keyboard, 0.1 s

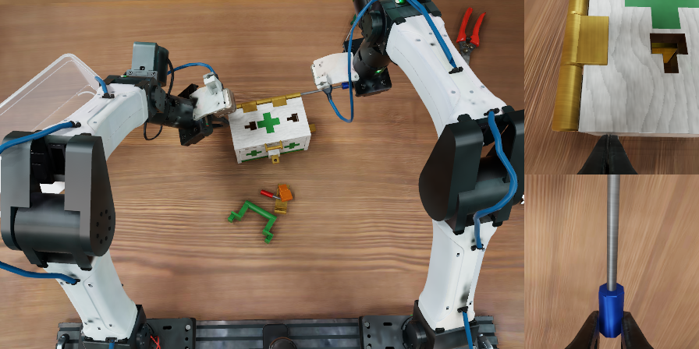R 187 694 417, -1 98 18, -21 -18 96, 13. L -79 729 343, 69 71 15, 21 0 -98, 0. Camera 786, 0 95 31, 100 0 0

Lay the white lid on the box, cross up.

R> a7 s1 x4 L> a2 f1
